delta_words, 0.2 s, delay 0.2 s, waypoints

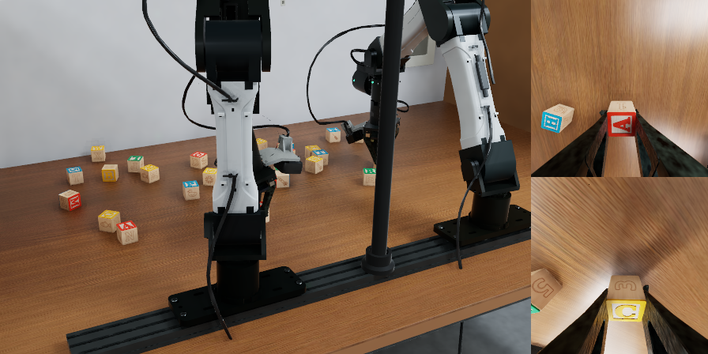R 268 522 1326, 1 100 -2, 38 1 92, 29. L -14 497 1006, 22 97 13, 45 2 -89, 29. Camera 548, 0 39 92, 100 0 0

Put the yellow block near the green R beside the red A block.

R left 4 up 47 away 9 tipaway 0 close 12 L down 26 near 2 tipnear 2 open 14
